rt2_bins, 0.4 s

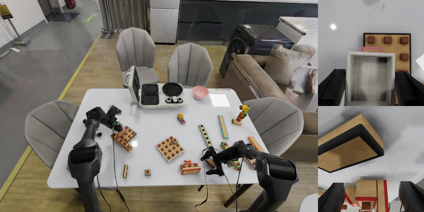R 267 -209 34, -4 61 -79, -100 -9 -1, 59. L 489 300 105, 33 -27 -91, -67 -75 -2, 51. Camera -74 79 875, 69 -4 -73, -3 -100 2

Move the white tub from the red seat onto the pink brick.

0 128 128 128 128 128 128 76 127 128 128 129 128 128 141
